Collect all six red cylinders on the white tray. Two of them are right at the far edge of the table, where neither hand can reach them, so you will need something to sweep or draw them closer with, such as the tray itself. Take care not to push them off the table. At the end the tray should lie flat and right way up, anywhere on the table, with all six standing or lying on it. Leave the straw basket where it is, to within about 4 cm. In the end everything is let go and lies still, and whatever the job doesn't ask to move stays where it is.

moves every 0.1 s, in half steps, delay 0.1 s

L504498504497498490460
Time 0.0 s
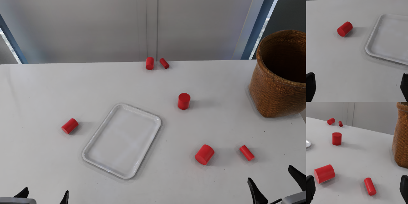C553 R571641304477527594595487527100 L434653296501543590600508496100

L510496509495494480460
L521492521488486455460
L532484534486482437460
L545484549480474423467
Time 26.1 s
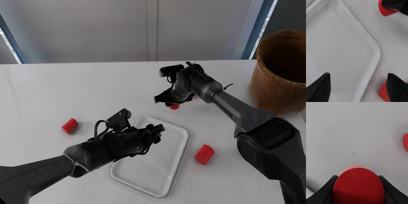C553 R515669379488593536594499535044 L493659345540575552586449508066

R414484421498460502490 L355526590505570558500
R418482421500460502490 L338528565499562554500
R422482424500462504490 L329530548495558552500
R434484432500466504490 L322530528489552547500
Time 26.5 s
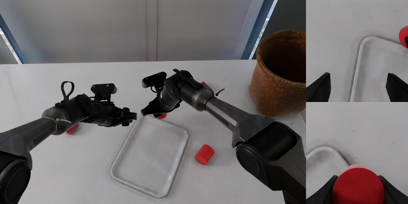C553 R504667368482593532586499552044 L471662359533584544594475477066

R443488441500472504490 L319530514486546543500
R456490455500478502490 L322528494480540539500
R468492466500484502490 L327524482478536535500
R479496479500490502490 L365520476479528525500
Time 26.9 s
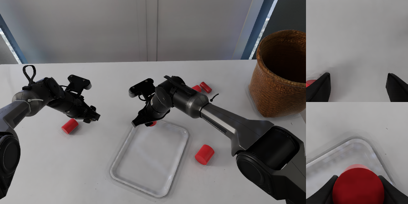C553 R496665360477593529577499564044 L437666363518593531588498452066

R487498485 L399516474483520517500
R491500489 L449512479488512507500
R491500489 L479508485492506502500
R490498491 L497506488492502498500
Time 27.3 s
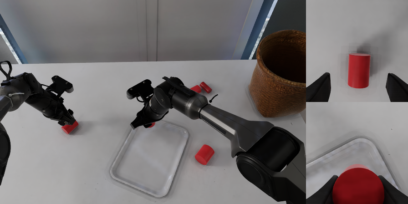C553 R495665359476593529576499565044 L425667362513596525583503444066

R492498494 L501506490494500496500
R494498496 L501506490494498496500
R496500498 L499506490494498498500
L500504492
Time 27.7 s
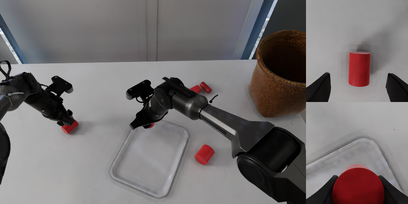C553 R495664358475593528575500566044 L424668361513596524583502444066

L500504494
L500502498
hold
hold
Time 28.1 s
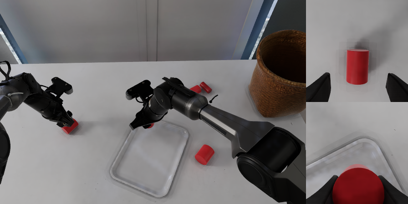C553 R495664358475593528575500566044 L424668360514597522582501443066

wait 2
R500512500 L500510502
R500524500 L500524504
R500548500 L502546506500502500500
R498568502 L502566508
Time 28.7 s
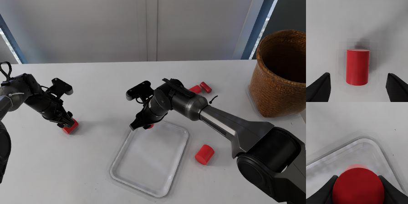C553 R494666358475592529575500566044 L424671360514597521583500444066

R498574500 L506568506
R500568498 L506560504
R502548498 L508540502
R502532500 L508526502
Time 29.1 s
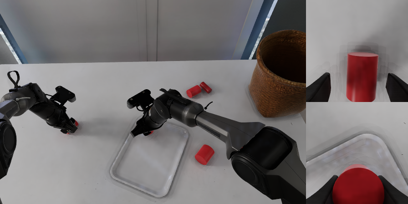C553 R494675358475592529575500566044 L423680361514597520583500444066

R500520500 L508514502
R500514500 L508508502
R502512498 L508504500
R502512498 L508504500
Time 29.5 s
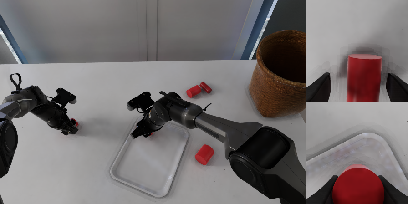C553 R494677358474592529575500566044 L423682361514597521583500445066

R502512498 L508504500
R502510498 L506504500
R502508498 L506504500
R502506498 L504502500
hold
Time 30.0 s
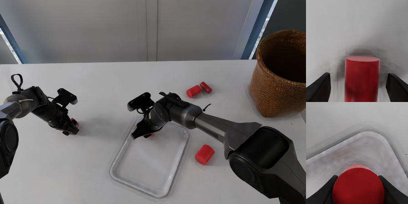C553 R495678358475592529575500566044 L424682361514597522583500444066

hold
hold
hold
hold
R500500502500502500529 L500500500500500500460
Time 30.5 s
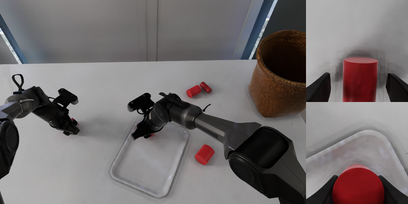C553 R495679358475593528575500566044 L425683361514597521583500443066

R500500502500502500529 L500500500500500500460
R500500500500502500524 L500500500500500500460
R500498500500500500505 L500500500500500500466
L500500500500500500466
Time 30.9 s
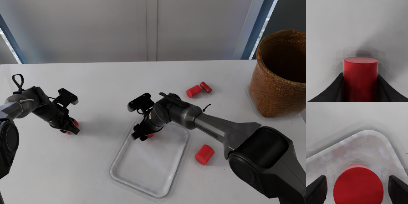C553 R495679358475593528575500566072 L425683361514597521583500443034

L500500500500500500466
hold
R502482498 L502486498
R502464496 L504474498
R512432503 L534456496
R520402509502502502500 L562440495498500500490
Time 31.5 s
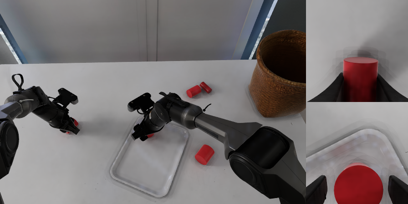C553 R495677357476593528575500566072 L425681361514597522583501444034

R541412548504504504500 L611444490496498502490
R567436588504508504500 L641454484
R597470624504510504500 L658462475
R615496637504512504500 L660468465498496502490
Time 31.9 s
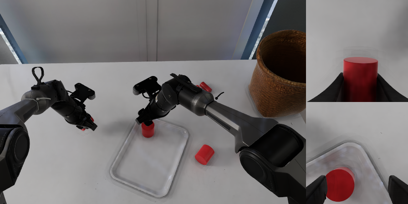C553 R503664369474591532578501563072 L448674359514597520583500444034

R629512633506510504500 L655472453500494502490
R633514628506510504500 L651472446502492502490
R636510616508508504500 L642470440502494500490
R636508606510506505500 L632468439504494498490
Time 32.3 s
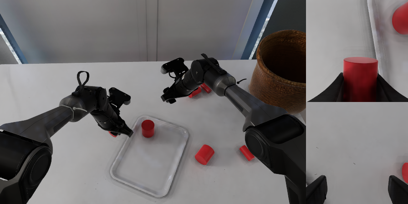C553 R524667392474589537582501557072 L475671350513597519583499445034

R610506576508504502500 L597474451506494498490
R583502555506502502500 L566478464504494498490
R545498527 L529484484504496500490
R516496509 L508486498
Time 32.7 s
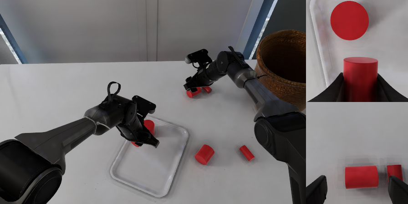C553 R540668403474587542584500554072 L490668342514597520584499446034

R502496500 L498486504
R498496498 L496488506
R500496498 L496488506
L496488506
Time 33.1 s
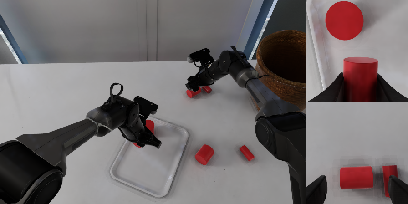C553 R540668403473587541584500554072 L490668342514597520585499447034

L498490504
L498494504
L500496502
hold
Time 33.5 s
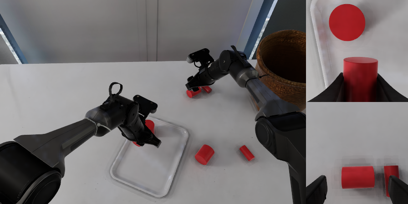C553 R540668403473587541583500555072 L490667342513597521585500447034

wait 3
R502512502 L502510502
R500524504 L502522502
R498548508500498500500 L502548502
R495570510 L502572502
R495574510 L500578498
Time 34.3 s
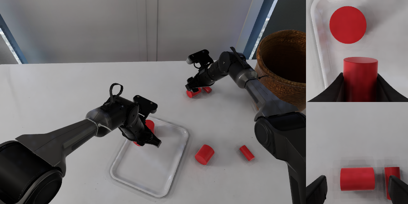C553 R540671403472587541583500556072 L490669343514596523585500447034

R496568508 L498572496
R496548506 L500550496
R496534504 L500536496
R496520500 L502524496
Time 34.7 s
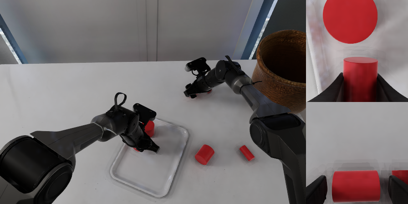C553 R540681405472587540583501556072 L489679343513597523585501447034

R496512500 L502518496
R496510500 L502516494
R496510498 L502516494
R496510498 L502516494
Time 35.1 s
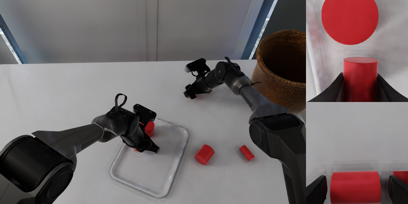C553 R540681405472587541583500556072 L489679343513597523585501447034

R496510498 L500512494
R496508498 L500508496
R496506498
R496504498
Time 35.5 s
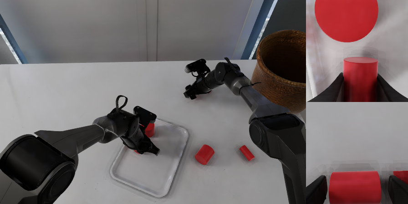C553 R540682405472587541583500556072 L489681343513597522585500447034

R498502498
R498502500
hold
hold
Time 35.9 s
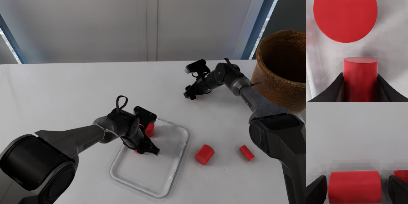C553 R540682405472587541583500556072 L489681343513597522585500447034

hold
hold
hold
R500496502500498500460 L500500500500500500537
R500496502500498500460 L500500500502500500537
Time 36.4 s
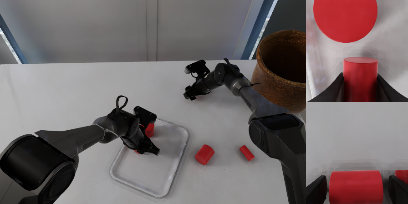C553 R540682405472587541583500556057 L489681343513597522585500447039

R500498500500500500460 L500500500500500500530
R500500498500500500460 L500500500500500500510
R500500498500500500460
R500500498498500500460
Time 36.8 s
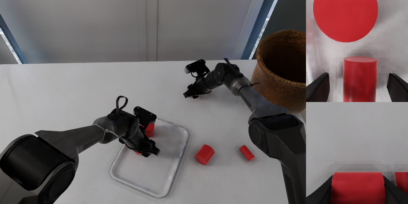C553 R539682405472587541583500556048 L489681343513597522585500447069

hold
R500488496 L500482500
R500474494 L498466498
R485458477 L486426491504498498500
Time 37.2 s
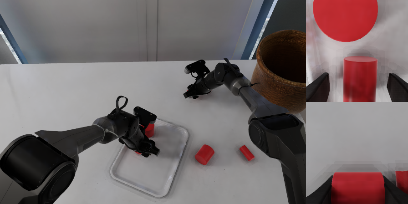C553 R539682404472587540583501556048 L489681342513597522585500447069

R472442462 L477390489508496496500
R446442435 L449368475516492495500
R427450416500502498490 L420366463520486493500
R420460397 L395376444527480491500
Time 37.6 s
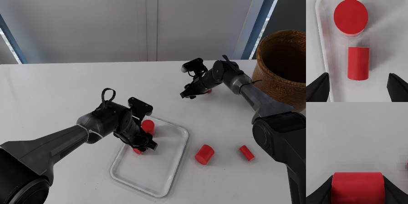C553 R532673394472588538582502557048 L484660339517594530586501449069

R420468387502500498490 L386386433531478492500
R431472380 L382404419535478490500
R439476376506498500490 L383416415539476490500
R451482375506498500490 L389438408541476490500
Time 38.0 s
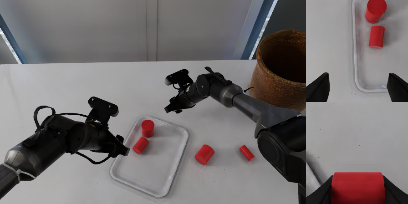C553 R520670375472589537582502558048 L468645327518587545591503459069

R461488376506496502490 L393456404543476490500
R474508400506498502490 L403484404542476492500
R482526423506498502490 L409506409542476492500
R492544460 L420528419542474494500
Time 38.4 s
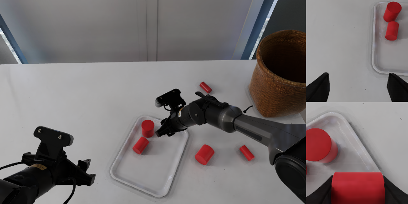C553 R513670355471588537580501560048 L450639310515573566596505473069

R497554484 L428542428542476496500
R500546500 L439552448542476496500
R500544502 L444560463540476498500
R502532502 L461542482534482500500
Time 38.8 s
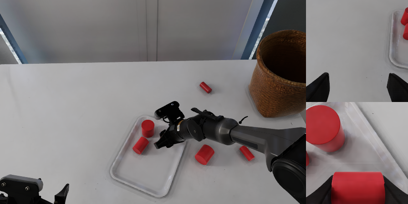C553 R513677351471587539580501560048 L439647297507555583599506487069

R502524502 L474522495528488502500
R502514502 L488502501518494501500
R502510500 L496494504510496499500
R502508500 L498492502506498498500
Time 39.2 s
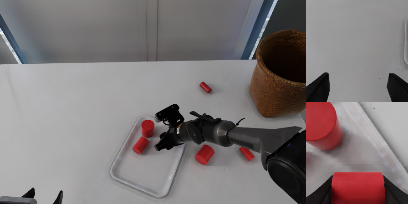C553 R513680351471587539580500559048 L435652296501544590600508495069

R502508500 L500492502
R502506500 L498494502
R502506500 L498496502
R502506500
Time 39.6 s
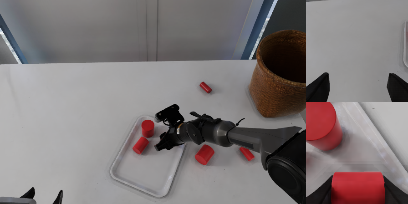C553 R513680351471587539580500559048 L435652296501543590600508495069

R500504500
hold
hold
hold
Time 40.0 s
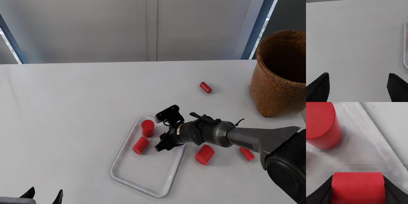C553 R513681351471587539580500559048 L435651296501542591600507495069

hold
R500500500500500500517
R500500500500500500517
R500500500500500500513
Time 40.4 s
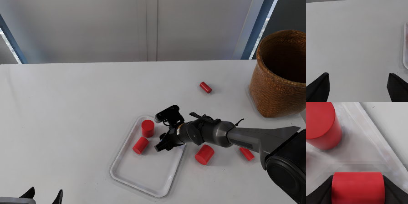C553 R513681351471587539580500559063 L435651296501542591600507495069

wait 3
R502484498
R504466494
R510434499
R516408503
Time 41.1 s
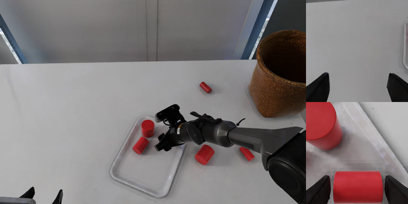C553 R513677350471587539580500559064 L435651296501542591600507495069

R522412543502504500500
R531424586504510502500
R549450629506514502500
R562476650504514502500
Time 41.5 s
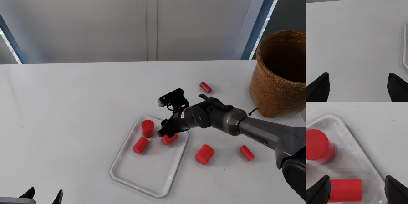C553 R517665362471586543583500556064 L435651296501542591600507495069

R577494655502514504500
R586500653504512504500
R598500644506512504500
R606500638506510504500
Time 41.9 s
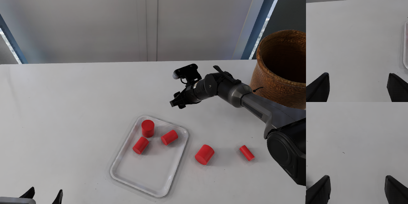C553 R528666385474584547587500549064 L435651296501542591600507495069

R615502623506510506500
R618502611508508506500
R596500580506506504500
R571498554506502502500
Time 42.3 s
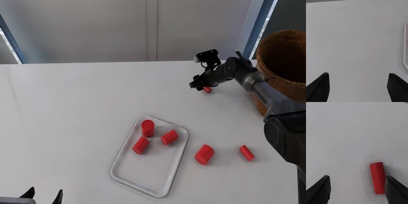C553 R547668406475582552590500543064 L435651296501542591600507495069

R537494526
R513490511
R500488504
R500488502
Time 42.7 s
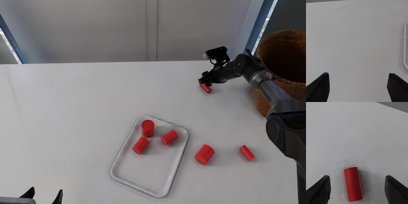C553 R554669411476581554590499543064 L435651296501542591600507495069

R500488502
R500490502
R502490502
R504494502
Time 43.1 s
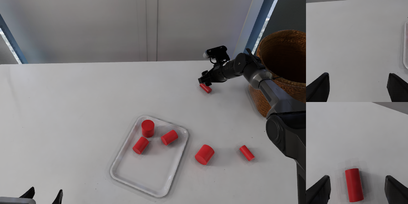C553 R553668411475581554590500543064 L435651296501542591600507495069

R504496500
hold
hold
hold
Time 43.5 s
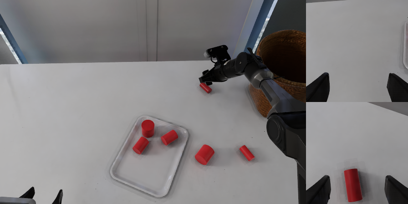C553 R554667411474580554590500543064 L435651296501542591600507495069

R498504494500490500492
R499510488498480500492
R495536490498474500495
R492560494498474500500
R490576501498482498500
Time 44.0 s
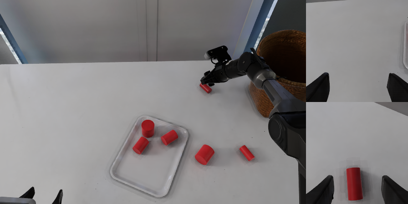C553 R553671410468580550584500554056 L435651296501542591600507495069

R490576505500492498500
R491552510
R491530512
R492516508
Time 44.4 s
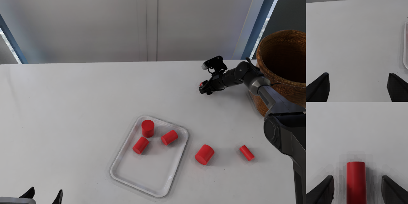C553 R553681411467581548583500556056 L435651296501542591600507495069

R492508504
R492502504
R492500504
R492500504
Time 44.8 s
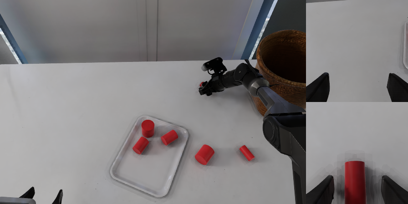C553 R553682411467581548583500556056 L435651296501542591600507495069

R492500504
R494500502
R494502502
hold
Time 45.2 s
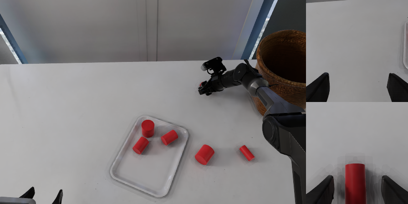C553 R552682411467580549583500556056 L435651296501542591600507495069

hold
hold
hold
hold
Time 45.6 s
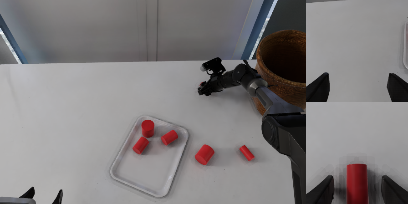C553 R552682411467581549583500556056 L435651296501542591600507495069

R502498500500500500460
R502498500500500500460
R502498500500500500460
R500498500500500500477
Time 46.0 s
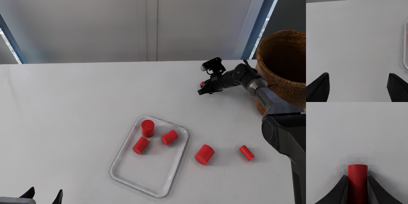C553 R552682411467581549583500556023 L435651296501542591600507495069

R500500500500500500478
R500500500500500500478
R500486494
R499472490498500500490
R476456469492506498490
R455444447488512495490
